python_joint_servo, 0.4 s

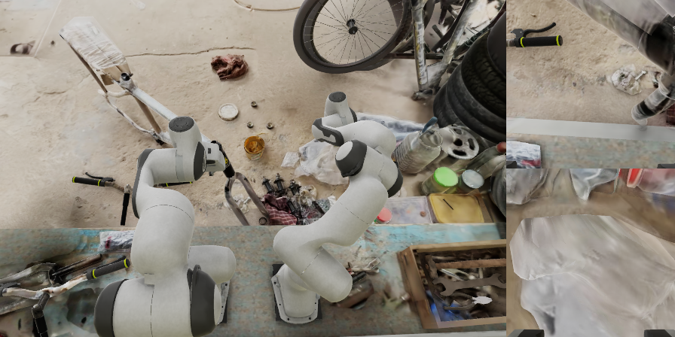R joints -45 56 33 -88 -51 134 141, 668 -415 197, 4 -17 -98, -100 -9 -3, 54. L joints 1 -38 1 -160 -1 120 45, 324 181 453, -2 -2 -100, 4 -100 2, 78. Camera -175 16 1390, 48 -3 -88, -3 -100 2
right.servo_j([-0.792, 0.979, 0.569, -1.529, -0.895, 2.332, 2.469])
right.gripper.move(0.054)
left.servo_j([0.013, -0.671, 0.009, -2.785, -0.012, 2.095, 0.781])
left.gripper.move(0.078)

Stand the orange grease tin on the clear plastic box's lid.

right.servo_j([-0.550, 1.034, 0.595, -1.598, -0.861, 2.395, 2.455])
